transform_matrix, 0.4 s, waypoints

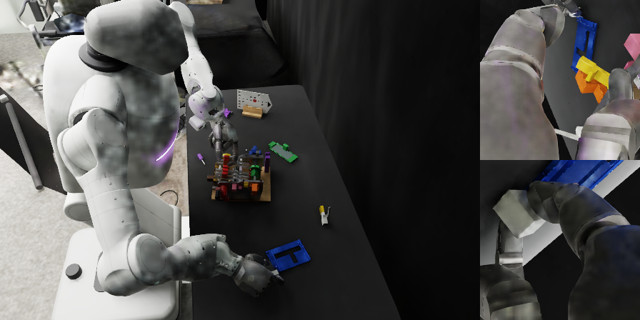R 428 -346 15, 58 29 -76, -36 93 7, 13, tips -42 -84 194, -41 -105 195, -24 -78 97, -5 -82 91, 16 -87 80. L 299 0 178, -26 -87 -42, 55 22 -80, 48, tips -50 67 199, -48 124 199, -25 77 99, -5 79 94, 14 83 85. Camera 259 -829 1058, 8 68 -73, 99 -12 0
right matrix: -0.728 -0.362 0.582 0.428 -0.233 0.929 0.287 -0.346 -0.645 0.073 -0.761 0.015; gripper: 0.013; thumb: -0.042 -0.084 0.194; index: -0.041 -0.105 0.195; middle: -0.024 -0.078 0.097; ring: -0.005 -0.082 0.091; little: 0.016 -0.087 0.080
left matrix: -0.791 0.554 -0.260 0.299 0.440 0.219 -0.871 0.000 -0.426 -0.803 -0.417 0.178; gripper: 0.048; thumb: -0.050 0.067 0.199; index: -0.048 0.124 0.199; middle: -0.025 0.077 0.099; ring: -0.005 0.079 0.094; little: 0.014 0.083 0.085

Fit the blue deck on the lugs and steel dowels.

right matrix: -0.677 -0.517 0.523 0.429 -0.353 0.852 0.386 -0.335 -0.645 0.077 -0.760 0.063; gripper: 0.000
left matrix: -0.784 0.563 -0.263 0.301 0.449 0.219 -0.866 0.002 -0.430 -0.797 -0.424 0.178; gripper: 0.049
